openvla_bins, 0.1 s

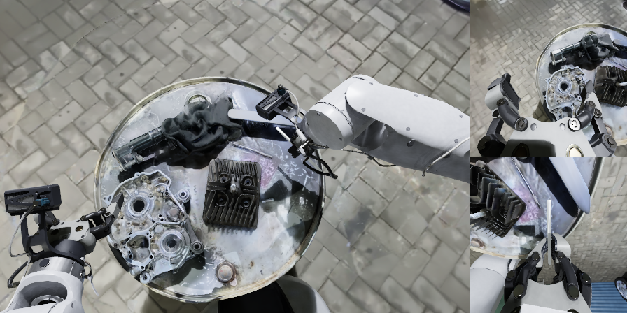R 144 -22 691, -10 18 98, 75 -63 20, 5. L -283 82 573, -13 -60 79, 99 -15 5, 121. Camera 765, -1 -29 -96

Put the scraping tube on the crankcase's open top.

128 128 128 128 128 128 0 128 128 128 128 128 128 255
